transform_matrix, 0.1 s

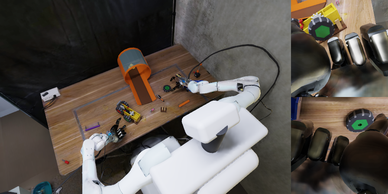R 530 -321 60, 37 51 -78, -83 56 -3, 89, tips 23 -108 247, 24 -217 246, 32 -137 143, 51 -142 133, 63 -143 118. L 415 204 98, 42 -91 0, -31 -15 -94, 82, tips -52 121 237, -54 217 236, -17 148 143, 1 156 132, 19 160 122. Camera -127 333 1249, 48 -28 -83, -50 -86 0
right matrix: -0.418 -0.830 0.368 0.530 -0.655 0.557 0.511 -0.321 -0.629 -0.028 -0.777 0.060; gripper: 0.089; thumb: 0.023 -0.108 0.247; index: 0.024 -0.217 0.246; middle: 0.032 -0.137 0.143; ring: 0.051 -0.142 0.133; little: 0.063 -0.143 0.118
left matrix: -0.854 -0.311 0.417 0.415 -0.390 -0.147 -0.909 0.204 0.344 -0.939 0.004 0.098; gripper: 0.082; thumb: -0.052 0.121 0.237; index: -0.054 0.217 0.236; middle: -0.017 0.148 0.143; ring: 0.001 0.156 0.132; little: 0.019 0.160 0.122

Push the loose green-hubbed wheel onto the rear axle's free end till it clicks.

right matrix: -0.463 -0.799 0.383 0.535 -0.613 0.601 0.513 -0.321 -0.640 0.003 -0.768 0.041; gripper: 0.092
left matrix: -0.854 -0.312 0.417 0.415 -0.391 -0.145 -0.909 0.204 0.344 -0.939 0.002 0.098; gripper: 0.084; index: -0.054 0.216 0.236
